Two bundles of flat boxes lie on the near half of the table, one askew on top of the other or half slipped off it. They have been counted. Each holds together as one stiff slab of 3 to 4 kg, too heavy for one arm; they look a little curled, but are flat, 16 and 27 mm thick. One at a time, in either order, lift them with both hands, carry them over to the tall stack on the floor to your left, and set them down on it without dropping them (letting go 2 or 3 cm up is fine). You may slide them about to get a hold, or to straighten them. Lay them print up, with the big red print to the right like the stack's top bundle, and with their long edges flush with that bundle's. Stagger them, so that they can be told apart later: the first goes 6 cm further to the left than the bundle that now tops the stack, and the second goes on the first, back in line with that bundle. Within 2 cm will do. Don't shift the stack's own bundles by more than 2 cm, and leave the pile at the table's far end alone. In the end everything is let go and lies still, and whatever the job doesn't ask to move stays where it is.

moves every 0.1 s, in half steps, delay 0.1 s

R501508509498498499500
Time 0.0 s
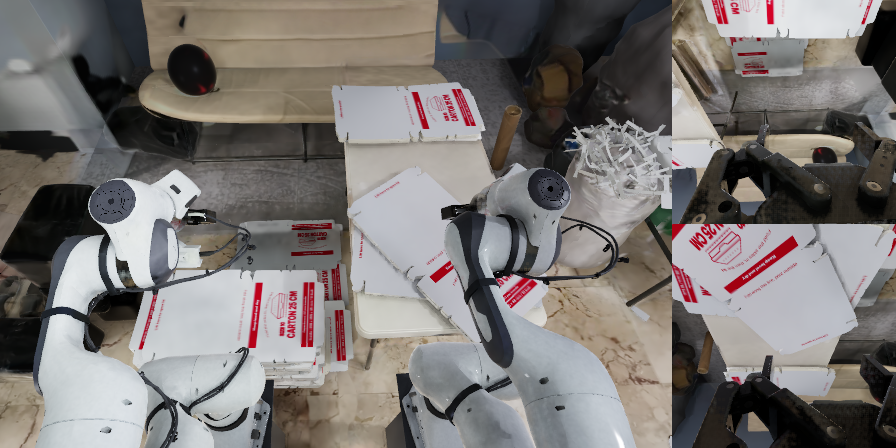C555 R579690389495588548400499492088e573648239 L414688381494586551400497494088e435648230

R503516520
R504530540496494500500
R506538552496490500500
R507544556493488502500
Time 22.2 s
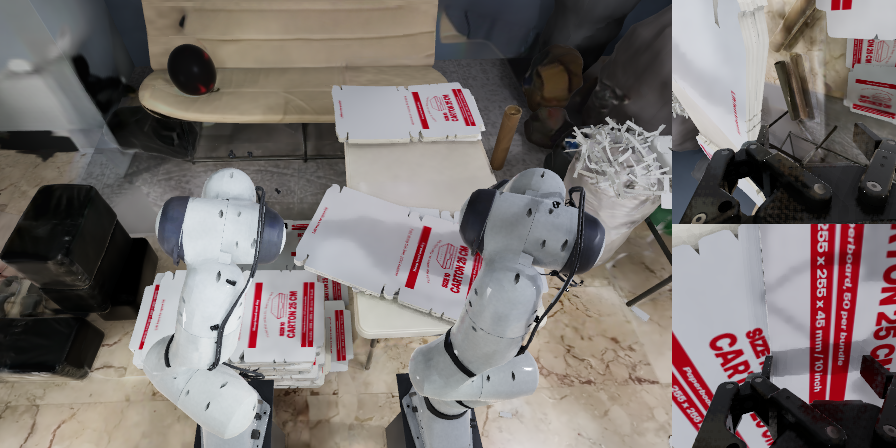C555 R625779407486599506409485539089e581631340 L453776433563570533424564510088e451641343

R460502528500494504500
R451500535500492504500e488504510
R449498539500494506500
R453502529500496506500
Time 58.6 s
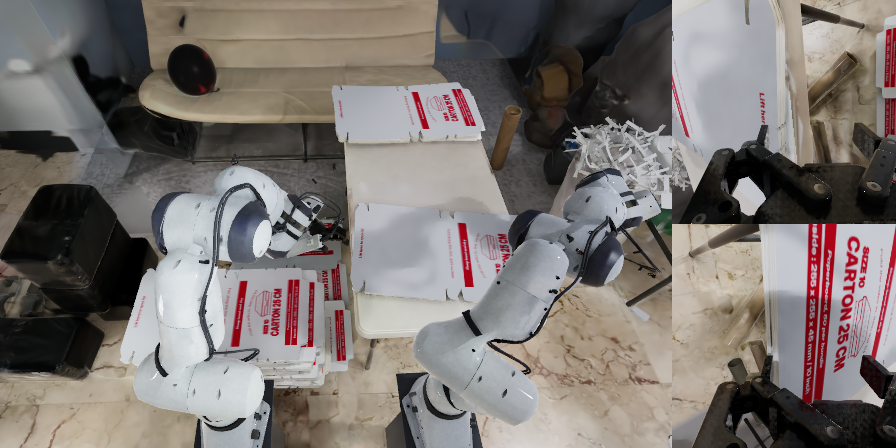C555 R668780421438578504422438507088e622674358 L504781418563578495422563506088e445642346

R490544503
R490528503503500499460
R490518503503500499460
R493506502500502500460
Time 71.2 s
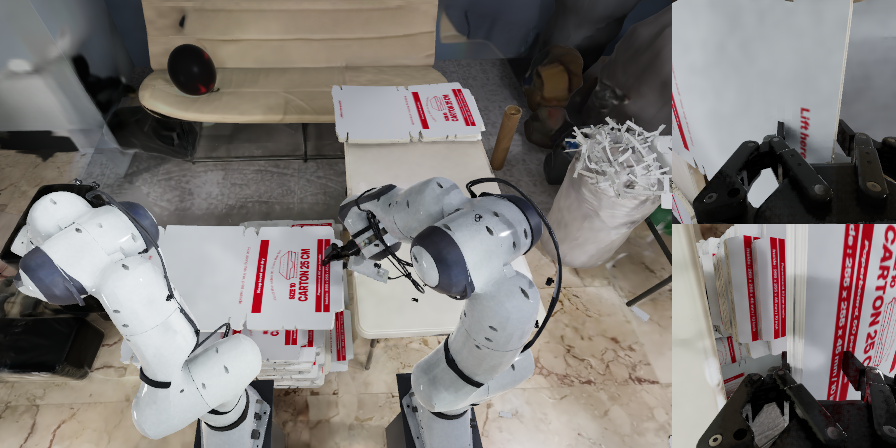C555 R494772396439579498421439499058e556628332 L353773378562578501422562498056e395645335

R421486494502500501490 L439482492501500498490
R420486496 L439484492
R419488493 L439486492
R418488491 L438486494
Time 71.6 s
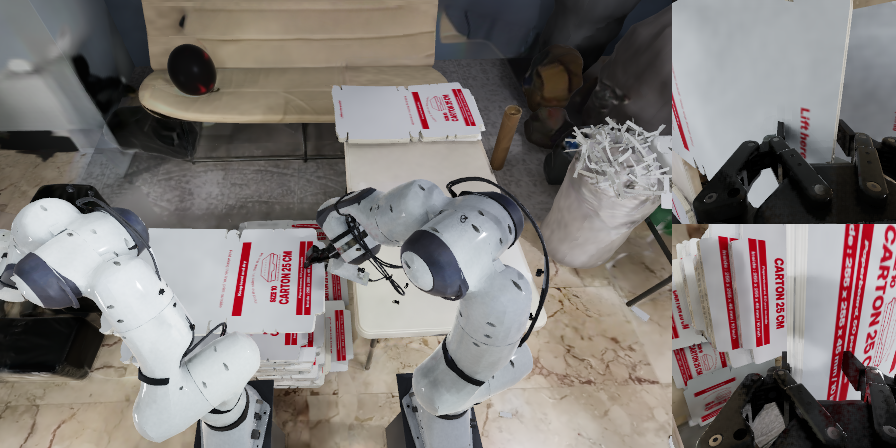C555 R480772393439579498421439499058e552630333 L339773375562578501422562498056e388651336

R420488491 L438484494
R428508492 L446506495
R436530493 L456526498
R448538497 L468534501
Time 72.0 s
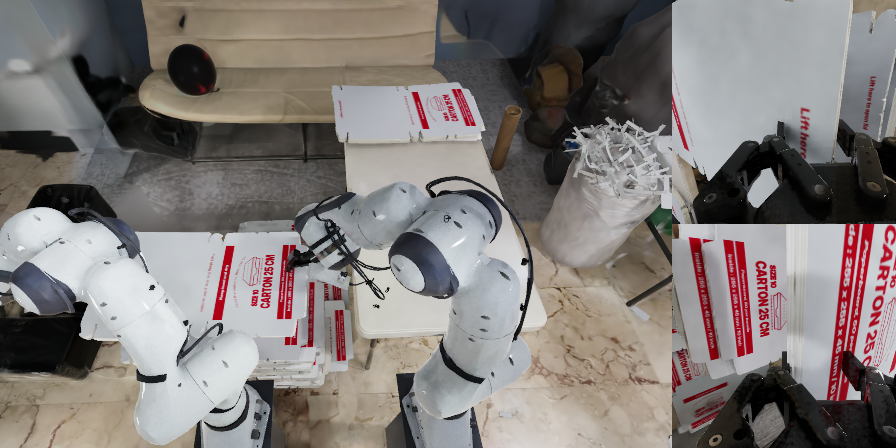C555 R467775390439579497421439499058e546634337 L326776372562578501422562498056e380660336

R466542506 L485540507e474536496
R480544507 L499540508e482528497
R488554504 L508550507
R488558504 L508554507
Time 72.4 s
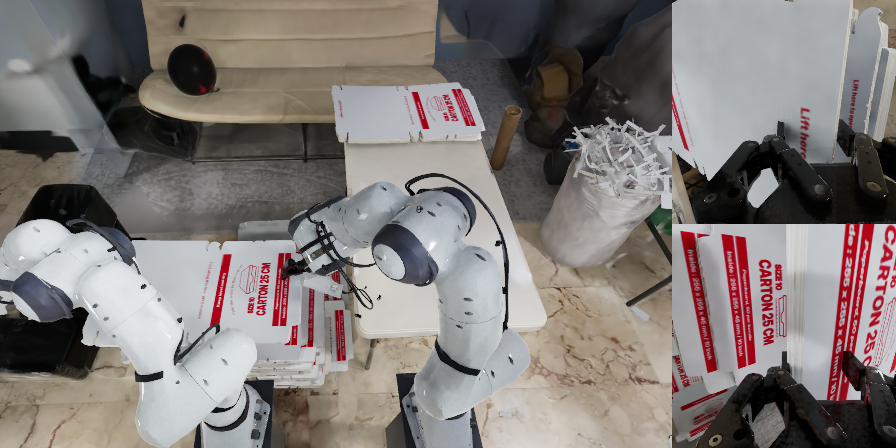C555 R463788390439579498421439499058e540642345 L322788371562578501422562498056e374669336

R484554509 L505550510
R483550506e485544535 L504548508
R483552504e484546532 L504550506
R485554505 L506554507
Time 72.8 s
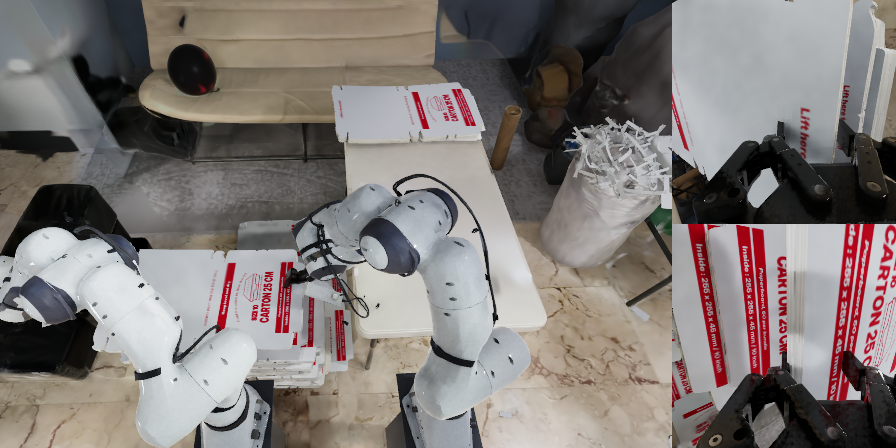C555 R464802390439579498421439499058e536652354 L323803371562578501422562498056e371679338

R485552507 L505550510
R483546506 L503544510
R483536506 L502534507
R483526506 L504524506
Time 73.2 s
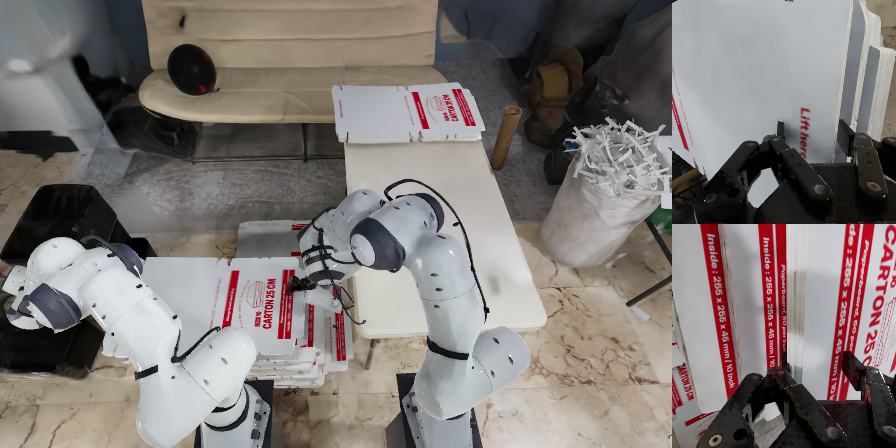C555 R464816390439579498421439499058e533663360 L323817372562578501422562498056e369688339

R485518505 L504516506
R485512505 L505510508
R485504505 L504504508
R485500505 L504500506
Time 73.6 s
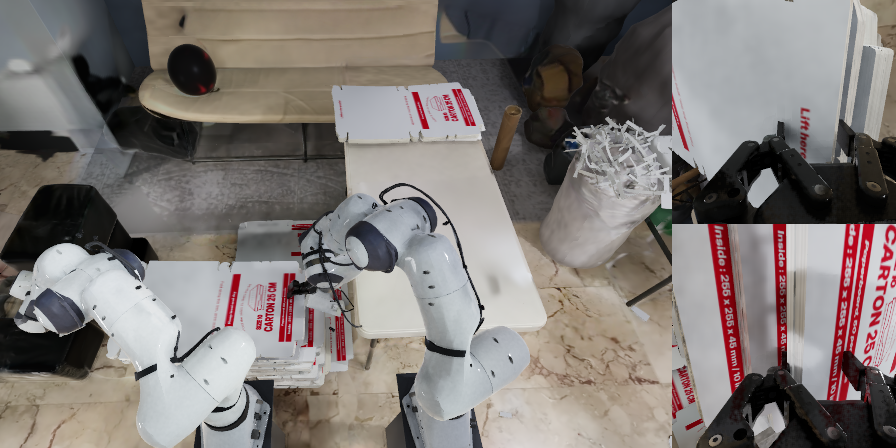C555 R464823390439579498421439499058e531668362 L323823372562578501422562498056e368694339

R484500503 L504498506
R486500503 L504500506
R485502505 L506500507
R485500505 L506500507
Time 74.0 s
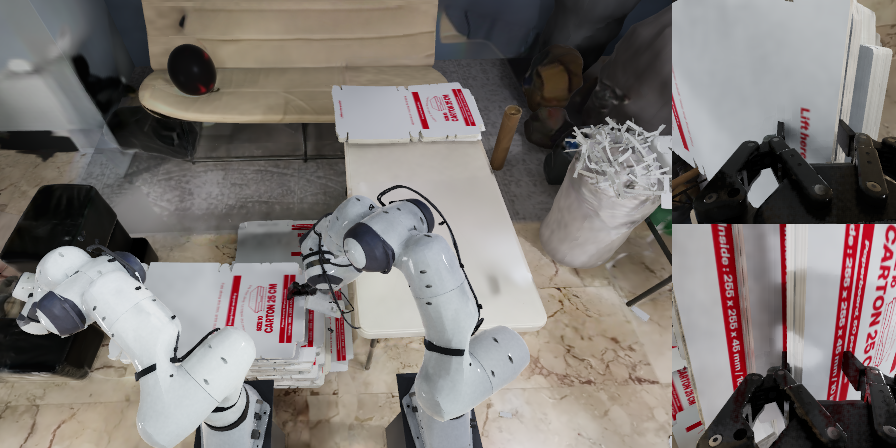C555 R464826390439579498421439499058e530671363 L323826372562578501422562498056e367697338

R483496504 L504494506
R484490503 L504490506
R486486503 L506486507
R486486503 L506484507
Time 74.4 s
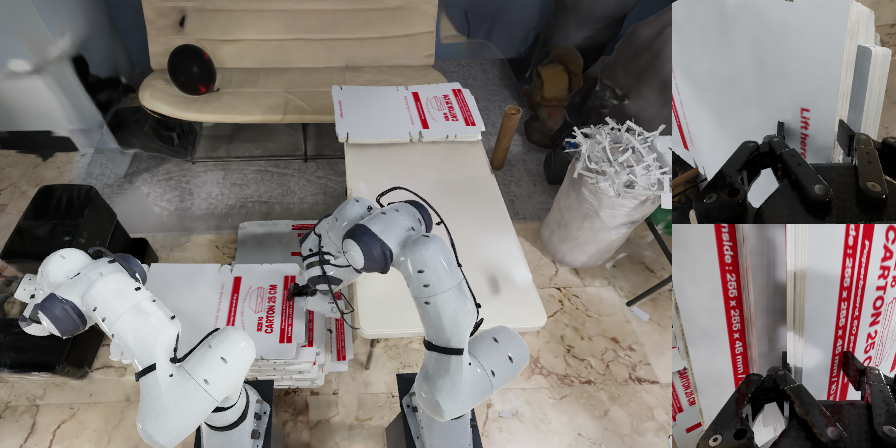C555 R464827390439579498421439499058e529672363 L322828372562579501422562498056e367698338

R486486503 L506484507
R486486503 L507484505
R486486503 L507486505
R486486503 L507486505
R486486503 L507486505
R486488503 L507488505
R486490503 L507490505
R485494505 L507492505
R485496507 L506496507
R485496507 L506494507
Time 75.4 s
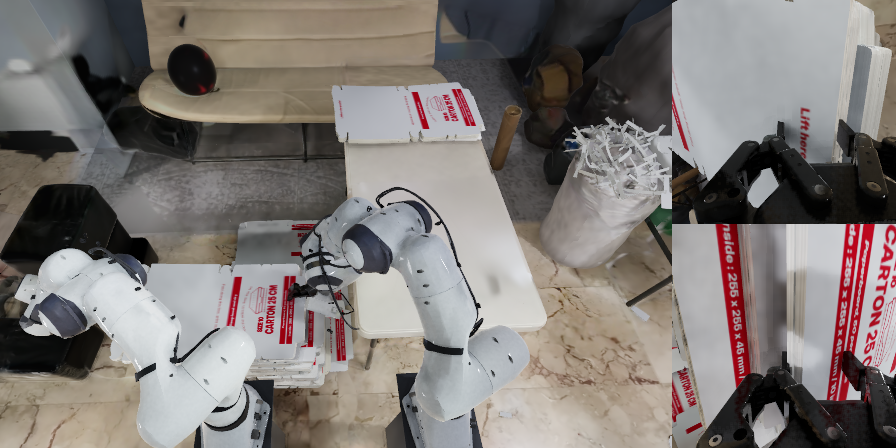C555 R464828390439579498421439499058e529673363 L323829372562579501421562498056e367699338

R485494505 L507492505
R487488506500500500514 L505488504501500496514
R487484506500500500506 L503484503501500496506
R490482505500500500512 L502482505501502496513
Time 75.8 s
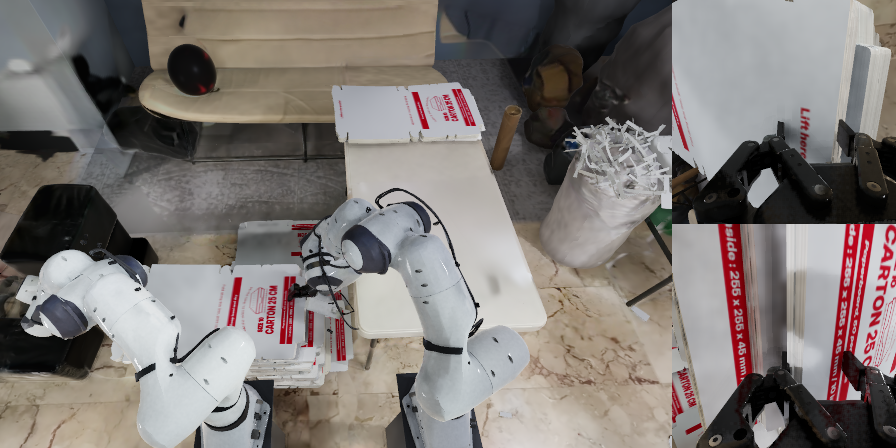C555 R463829390439579498421439499062e529674364 L323830371562579501421562497059e367700338

R500500500500500500505 L500500500500500500507
R500500500500500500500 L500500500500500500505
R497498501 L506488507
R484498503 L507488505
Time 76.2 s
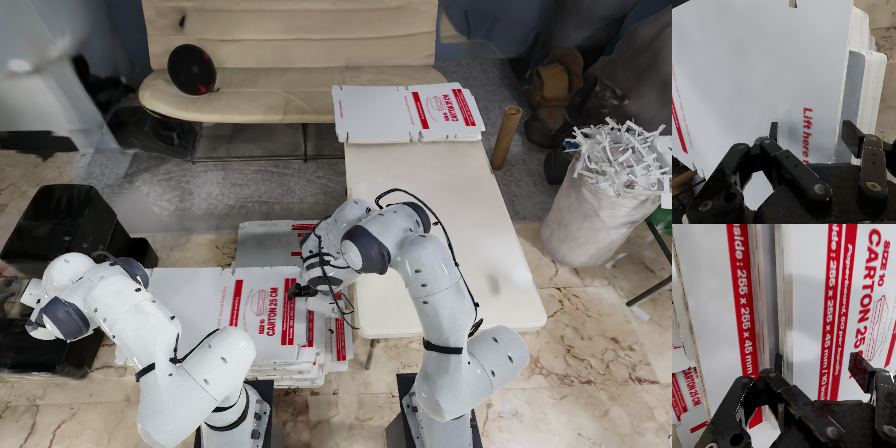C555 R465831391440580498420440499070e529675364 L322833370561580501420561497069e367702338

R484494503500500500506 L507498498500500500506
R487488501500500500506 L500492500501500498506
R490486503500500500510 L495488502501500498512
R497486501500500500506 L491492501501500498507
